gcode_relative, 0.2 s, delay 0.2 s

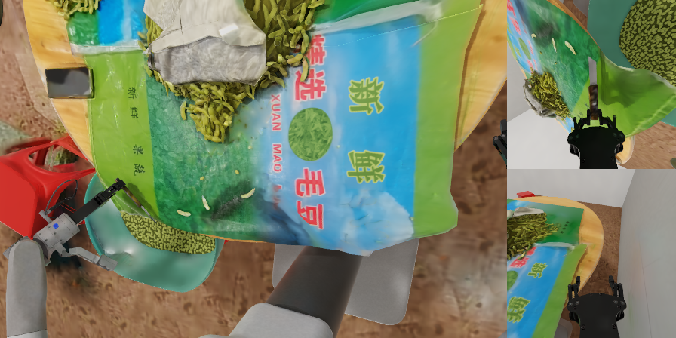R 467 -339 151, 79 20 -57, 27 -96 3, 70. L 225 493 49, 51 -38 -77, -43 66 -61, 19. Camera 524 -177 850, -23 35 -91, 5 -93 -37

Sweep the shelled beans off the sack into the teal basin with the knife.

T2 G91 G1 X28.7 Y-35.0 Z-0.6 A0.1 B-0.2 C-2.4 S0.0
